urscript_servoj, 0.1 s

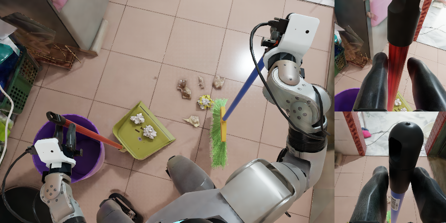R joints 18 -38 -63 -34 84 64 -56, 163 -441 928, 50 -76 -41, -83 -55 1, 22. L joints -20 5 -5 44 -6 -11 -30, 372 48 751, 78 -57 -26, -57 -82 7, 20. Camera 87 -48 1473, 19 -17 -97, -66 -75 0
servoj([0.3188, -0.6635, -1.1056, -0.5934, 1.4716, 1.1125, -0.9821]) # right
rq_move(175) # right
servoj([-0.3483, 0.0847, -0.0803, 0.7634, -0.0962, -0.1841, -0.5270]) # left
rq_move(185) # left

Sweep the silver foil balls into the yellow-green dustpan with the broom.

servoj([0.3204, -0.6697, -1.1176, -0.5931, 1.4759, 1.1137, -0.9895]) # right
rq_move(255) # right
rq_move(255) # left
